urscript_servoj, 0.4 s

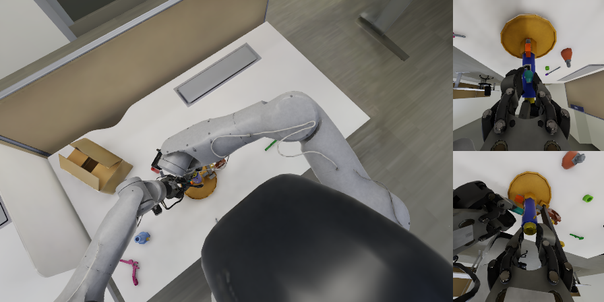R joints 28 -90 -36 -80 47 34 57, 401 16 188, 1 -1 -100, 49 -87 1, 25. L joints 9 -47 4 -95 -153 35 40, 401 69 138, -1 -50 -87, 100 -2 0, 15. Camera 189 17 1007, 24 -18 -95, -61 -79 0
servoj([0.4932, -1.5629, -0.6256, -1.4017, 0.8229, 0.5912, 0.9911]) # right
rq_move(202) # right
servoj([0.1495, -0.8269, 0.0622, -1.6613, -2.6788, 0.6179, 0.6920]) # left
rq_move(223) # left

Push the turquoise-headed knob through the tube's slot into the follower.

servoj([0.4937, -1.5671, -0.6287, -1.3991, 0.8238, 0.5918, 0.9936]) # right
rq_move(174) # right
servoj([0.1506, -0.8260, 0.0633, -1.6594, -2.6775, 0.6200, 0.6853]) # left
rq_move(255) # left
